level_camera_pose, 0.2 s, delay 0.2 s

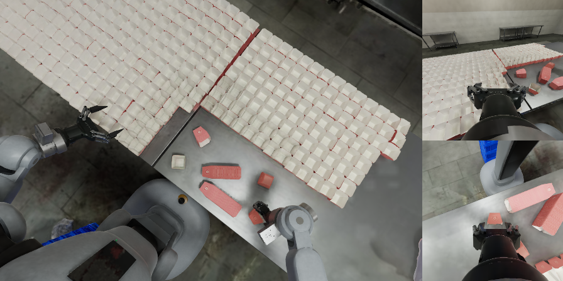R 190 938 -160, -14 99 -8, -53 0 85, 75. L -345 785 205, 65 57 51, 60 3 -80, 102. Camera 975, 0 99 15, 100 0 0
R548735210486599492447500585075 L414696301565557551560503420102

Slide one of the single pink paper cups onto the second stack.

R547738210486599491447500585076
